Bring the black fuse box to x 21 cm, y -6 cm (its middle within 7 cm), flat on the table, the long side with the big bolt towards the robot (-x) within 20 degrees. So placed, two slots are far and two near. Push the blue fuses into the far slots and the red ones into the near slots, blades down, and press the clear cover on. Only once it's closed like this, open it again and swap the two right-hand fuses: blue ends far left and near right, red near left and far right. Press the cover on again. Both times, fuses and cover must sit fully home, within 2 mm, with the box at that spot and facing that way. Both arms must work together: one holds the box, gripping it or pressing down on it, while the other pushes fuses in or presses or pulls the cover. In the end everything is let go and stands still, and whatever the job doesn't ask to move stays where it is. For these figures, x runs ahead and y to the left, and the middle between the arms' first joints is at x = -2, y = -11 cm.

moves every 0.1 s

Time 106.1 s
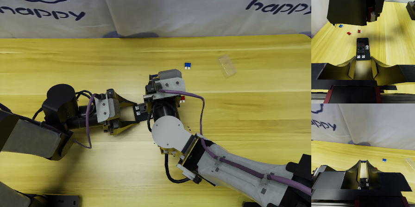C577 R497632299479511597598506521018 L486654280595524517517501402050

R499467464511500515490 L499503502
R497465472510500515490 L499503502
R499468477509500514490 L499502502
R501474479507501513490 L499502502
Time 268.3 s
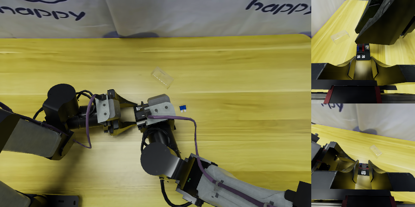C577 R493639285473520594596502527032 L486654279596524515516501401050

R514479494514512517500 L497502504500497501490
R512485498510509513500 L498503503500497502490
R511494498506507508500 L498502503500497501490
R510503497503505504500 L498502503500497501490
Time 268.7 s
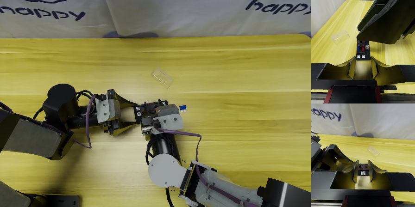C577 R495639285478511597597507521032 L486654279596524515516501401050

R508501496502504503500 L498502503500497501490
R507502496502503502500 L498503502500497502490
R507502496502502502500 L498503503500497502490
R507504496501502501500 L497503503500497501490
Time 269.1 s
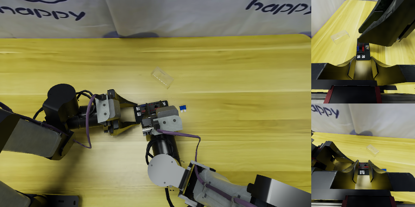C577 R496642285479512597598505520032 L486654279596524515516501401050

R507501496 L497502504500497501490
R506500496501502502500 L498502503500497501490
R506502496 L498503502500497502490
R507505496501502500500 L498503502500497502490
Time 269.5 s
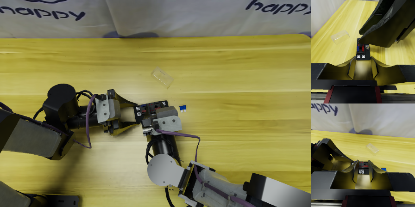C577 R496643284479513597598504520032 L486654279596524515516501401050

R507506496 L498503503500497501490
R506501496 L497502504500497501490
R505497497502502503500 L497502503500497501490
R505494497502502504500 L498503503500497502490
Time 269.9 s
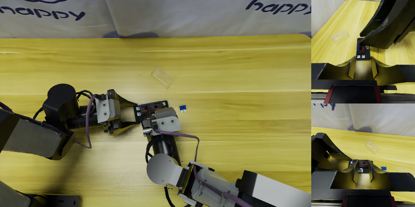C577 R497646284480514597598501520032 L486654279596524515516501401050

R505493497502502504500 L498503503500497502490
R505493497502502504500 L498502503500497501490
R505493497502502504500 L497502504500497501490
R504493497502502504500 L498502503500497501490
R502493499502501503500 L498503502500497502490
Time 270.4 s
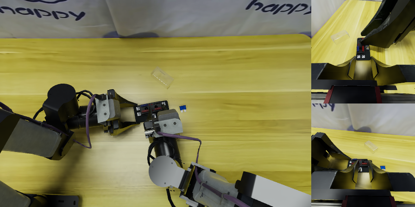C577 R498646283480513597598502519032 L486654279596524515516501401050

R500494500501501503500 L498503503500497501490
R500495500 L497503503500497501490
R500497500 L497502503500497501490
R499497500 L498503502500497502490
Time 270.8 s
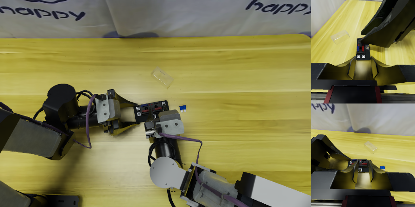C577 R498645284481512597598503519032 L486654279596524515516501401050

R499497500 L498503502500497502490
R499497500 L498503503500497502490
R499497500 L497502504500497501490
L497502504500497501490
L498502503500497501490
L498502503500497501490
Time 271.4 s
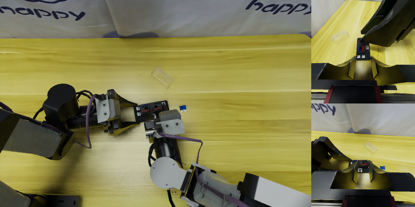C577 R498644284481511598598504518032 L486654279596524515516501401050

R500502500 L498502503500497501490
R500502500 L498503502500497502490
L498503502500497502490
L498503503500497502490
L497502504500497501490
L497502504500497501490
R501505499499500498500 L497502503500497501490
R501508499 L498502503500497501490
R502510499499500497500 L498502503500497501490
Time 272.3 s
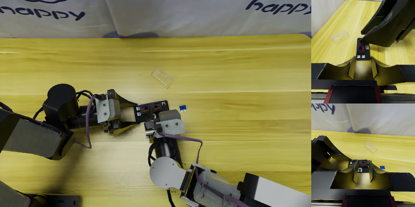C577 R498644284481512597598504518032 L486654279596524515516501401050

R501510499 L498503502500497502490
R502512499499500496500 L498503502500497502490
R503515499499500496500 L498503503500497502490
R503516498498500495500 L497502504500497501490
R503518498498500495500 L497502504500497501490
R503517499498500495500 L498502503500497501490
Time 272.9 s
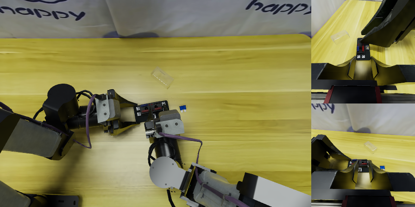C577 R498645283481512597598503518032 L486654279596524515516501401050

R503516499499500496500 L498502503500497501490
R502515499499500496500 L498502503500497501490
R502513499499500496500 L498503503500497502490
R502511499499500497500 L498503502500497502490
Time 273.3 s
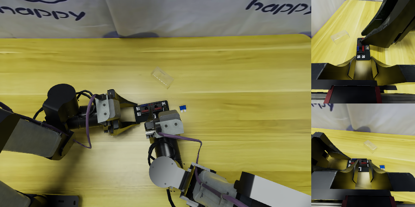C577 R499646283482513597598502518032 L486654279596524515516501401050

R502511499499500497500 L498502503500497502490
R501510499 L497502504500497501490
R501506499 L497502504500497501490
R500503500 L498502503500497501490
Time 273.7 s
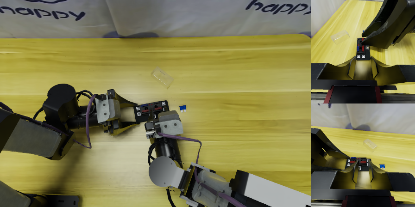C577 R499648283482514597598501518032 L486654279596524515516501401050

R500503500 L498502503500497501490
R500503500 L498502503500497502490
R500503500 L498503503500497502490
R500503500 L498502503500497501490
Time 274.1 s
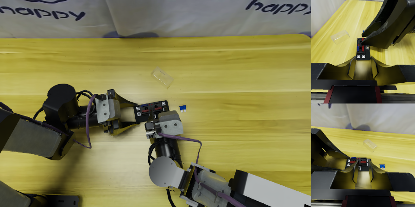C577 R499648283482514597598501518032 L486654279596524515516501401050

R500503500 L497502503500497501490
R500503500 L497502503500497501490
R500503499 L498502503500497502490
R500503499500499499475 L498503502500497502490
R500503499500499499475 L498502503500497501490
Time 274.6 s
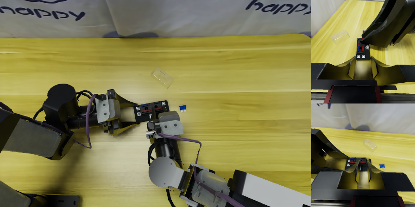C577 R499648283483513598599501517020 L486654279596524515516501401050

R501503500499499498485 L497502503500497501490
R500503499499499499491 L497502503500497501490
R500503499499499499491 L498503502500497502490
R500503499499499499491 L498503502500497502490
R500503499 L498503503500497502490
R500502500 L497502504500497501490
L497502504500497501490
L498502503500497501490
L498502503500497501490
L498502503500497502490
R500502499 L498503502500497502490
L498502503500497501490
L497502504500497501490
R499498500500499500490 L497502504500497501490
R498494500500499501490 L498503502500497502490
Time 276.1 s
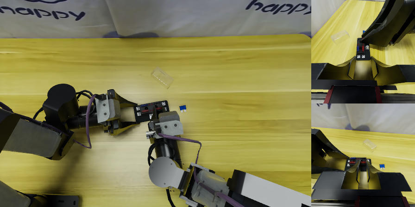C577 R499648283483513598599501517017 L486654279596524515516501401050

R497489501501499503490 L498502502500497502490
R496485501501499504490 L498502503500497501490
R495480501502499505490 L497502504500497501490
R495476502502499506490 L497502503500497501490
R495473502503499508490 L498502503500497502490
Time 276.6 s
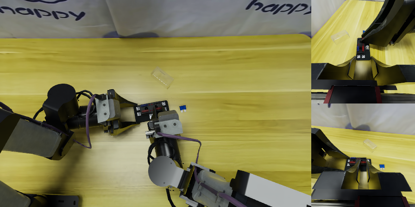C577 R499648283482514597598500518018 L486654279596524515516501401050

R495471502504500509490 L498502503500497502490
R495471502504500510490 L498502503500497501490
R495471502504501510490 L498502503500497501490
R495471502504501510490 L498502503500497501490
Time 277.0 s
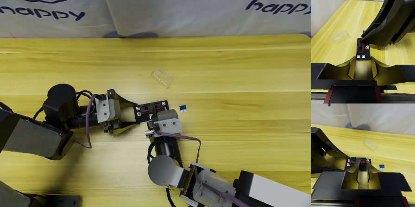C577 R499648283481515597598499519018 L486654279596524515516501401050

R495471502504501510490 L498502503500497502490
R495471502505501511490 L497503503500497502490
R495471501505501511490 L497502503500497501490
R495472502505501511490 L498502503500497501490
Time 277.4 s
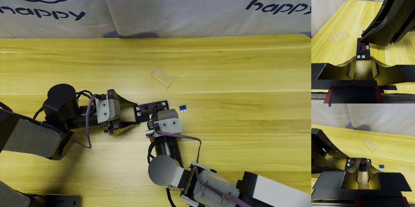C577 R499646283481515597598500519018 L486654279596524515516501401050

R495474502505501510490 L498502503500497501490
R497484501503501507490 L498502503500497502490
R500495501502501503490 L498503503500497502490
L498502503500497501490
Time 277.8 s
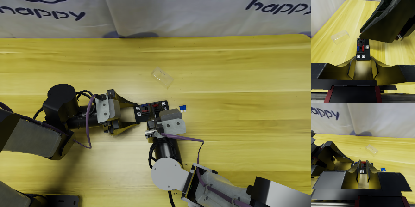C577 R497640284479509597598508520018 L486654279596524515516501401050

R502501501 L497502504500497501490
R502504500 L497502503500497501490
R503505500 L498502502500497502490
R503505500 L498502503500497502490
R503505500 L498502503500497501490
R503505500 L497502503500497501490
R503505500 L497502503500497501490
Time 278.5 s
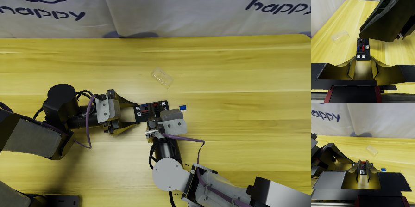C577 R497639284480508598598509520018 L486654279596524515516501401050

R502505500 L498502503500497502490
R501504500 L498503502500497502490
R501503500 L498502503500497501490
L497502504500497501490
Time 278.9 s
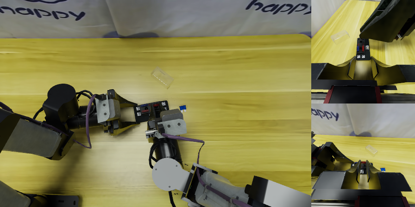C577 R497640284480509598598508519018 L486654279596524515516501401050

L497502503500497501490
R500500505503501500490 L498502503500497502490
R501500510505501500490 L498502503500497502490
R500497513507502501490 L498502503500497501490
R498491512508501503490 L497502503500497501490
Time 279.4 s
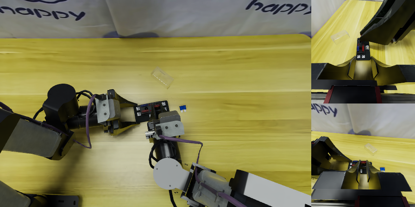C577 R498644284480507598598503519018 L486654279596524515516501401050

R497488511506501504490 L498502503500497501490
R496489509505501504490 L498502503500497502490
R496493507503500504490 L498503502500497502490
R496497507502500503490 L498502503500497501490
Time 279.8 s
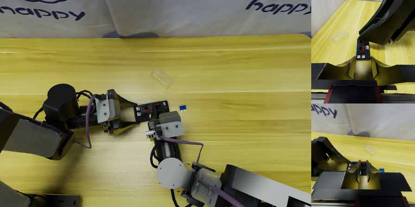C577 R499644285481505598598501519018 L486654279596524515516501401050

R496496506501501503490 L497502504500497501490
R496493506501500504490 L497502504500497501490
R496493506502500504490 L498502503500497502490
R496493506501500504490 L498502503500497502490
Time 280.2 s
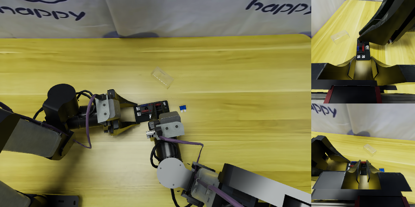C577 R499645285481505598598501519018 L486654279596524515516501401050

R495493506501500504490 L498502503500497501490
R495493506501500503490 L497502503500497501490
R495493505501500503490 L498502503500497501490
R496495503 L498502503500497502490
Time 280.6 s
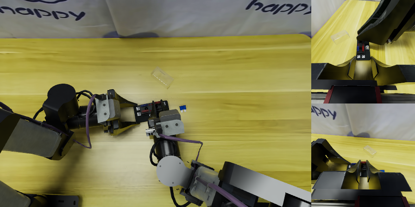C577 R498644286482504598598503518018 L486654279596524515516501401050

R498497501 L498503502500497502490
R498497501 L498502503500497501490
R498498501 L497502503500497501490
R498498500 L497502504500497501490
R499498500 L498503503500497502490
